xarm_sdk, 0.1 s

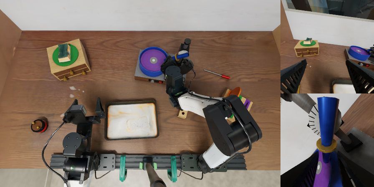R 470 -116 129, 95 -9 -30, -29 -62 -73, 46. L 242 254 191, 100 5 -7, 6 -99 11, 94. Camera 64 35 786, 34 0 -94, 0 -100 0
right.set_servo_cartesian([470.4, -115.7, 129.5, -112.1, -38.0, -81.5])
right.set_gripper_position(411)
left.set_servo_cartesian([241.6, 253.7, 190.8, 122.4, -82.4, 60.7])
left.set_gripper_position(845)

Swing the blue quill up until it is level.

right.set_servo_cartesian([481.7, -113.6, 133.5, -110.8, -36.7, -82.1])
right.set_gripper_position(393)
left.set_servo_cartesian([241.6, 253.7, 190.8, 122.3, -82.4, 60.8])
